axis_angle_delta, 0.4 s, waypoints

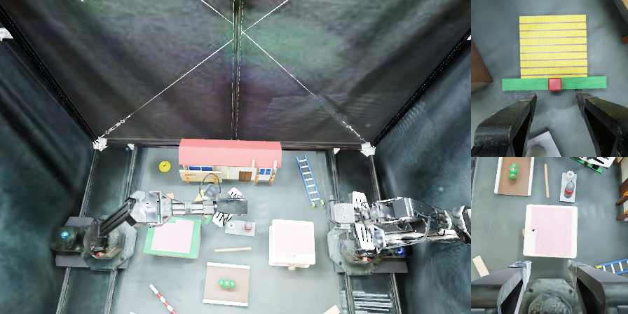R -5 -301 342, 0 46 -89, 100 1 1, 37. L 132 58 40, 25 43 -87, 87 -50 0, 43. Camera -216 4 1238, 43 -1 -90, 2 -100 2

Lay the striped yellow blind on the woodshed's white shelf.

right position: 0.0 0.0 0.0; rotation: -0.90 0.37 0.22 0.3; gripper: 3.8
left position: 0.6 1.2 -1.4; rotation: -0.74 -0.10 0.67 0.2; gripper: 4.3
